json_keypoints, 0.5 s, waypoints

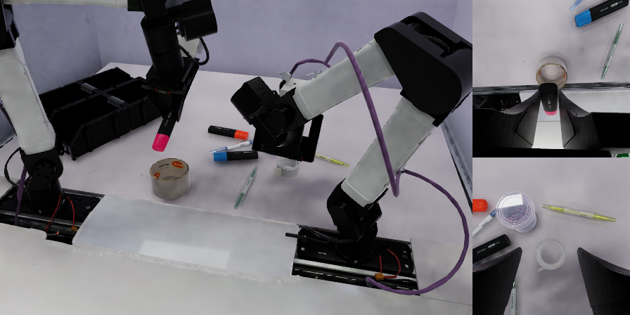R 229 -161 64, 85 -14 -50, -17 -99 0, 82. L 153 79 167, 33 -2 -94, -9 -100 -2, 26. Camera -554 -204 571, 81 17 -57, 21 -98 0
{"right": {"points": [126.0, -143.7, 123.4, 237.1, -110.3, 63.8, 220.1, -211.1, 63.4]}, "left": {"points": [113.9, 80.5, 280.7, 151.0, 55.6, 167.0, 155.4, 101.5, 167.7]}}

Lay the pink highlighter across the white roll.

{"right": {"points": [124.9, -145.8, 121.4, 237.4, -114.2, 63.5, 219.5, -214.9, 64.1]}, "left": {"points": [113.5, 80.6, 282.3, 152.6, 68.6, 169.1, 154.5, 88.5, 169.4]}}
